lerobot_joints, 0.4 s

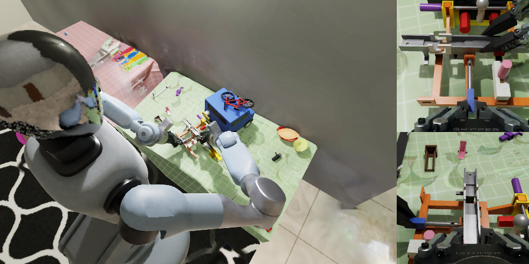R joints 4 55 -68 82 49 -13 -24, 484 51 69, 13 70 -70, 99 -17 2, 24. L joints 12 -45 65 -117 -97 7 -65, 400 89 53, 54 -10 -84, -18 -98 0, 10. Camera -15 -393 1122, 41 36 -84, 67 -75 0
{"right_j1.pos": 3.6, "right_j2.pos": 54.7, "right_j3.pos": -68.1, "right_j4.pos": 81.9, "right_j5.pos": 49.1, "right_j6.pos": -13.0, "right_j7.pos": -23.6, "right_grip.pos": 23, "left_j1.pos": 11.9, "left_j2.pos": -44.5, "left_j3.pos": 64.7, "left_j4.pos": -116.6, "left_j5.pos": -97.3, "left_j6.pos": 7.4, "left_j7.pos": -65.0, "left_grip.pos": 9}

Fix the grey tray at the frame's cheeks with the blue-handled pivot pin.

{"right_j1.pos": 3.6, "right_j2.pos": 54.7, "right_j3.pos": -68.1, "right_j4.pos": 81.9, "right_j5.pos": 49.1, "right_j6.pos": -13.0, "right_j7.pos": -23.6, "right_grip.pos": 0, "left_j1.pos": 11.6, "left_j2.pos": -44.8, "left_j3.pos": 64.4, "left_j4.pos": -115.9, "left_j5.pos": -97.6, "left_j6.pos": 7.7, "left_j7.pos": -64.6, "left_grip.pos": 0}
